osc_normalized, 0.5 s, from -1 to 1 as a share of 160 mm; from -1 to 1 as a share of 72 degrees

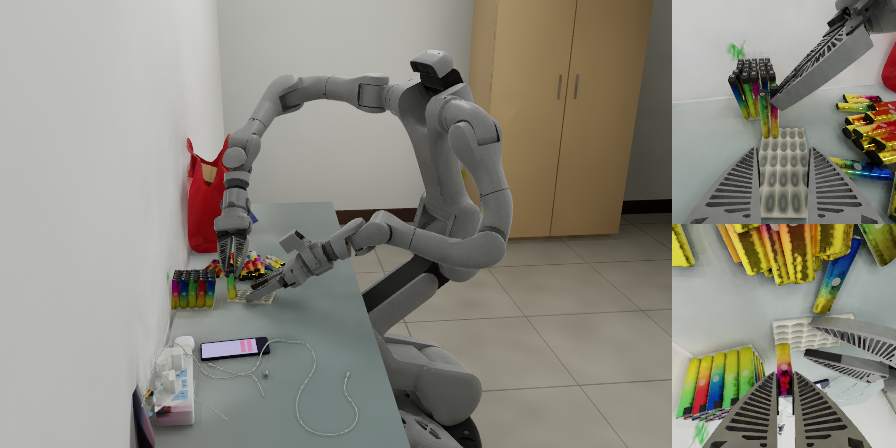R 431 -42 76, 30 64 -71, -83 54 13, 19. L 383 -12 19, 72 -45 -52, -53 -85 0, 65. Base. Camera 910 1592 826, -41 -85 -34, -90 44 0

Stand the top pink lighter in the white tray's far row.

[-0.001, 0.004, 0.007, -0.001, -0.004, 0.001, 0.78, 0.000, 0.000, 0.000, 0.000, 0.000, 0.000, -0.02, 0.000, 0.000, 0.000]
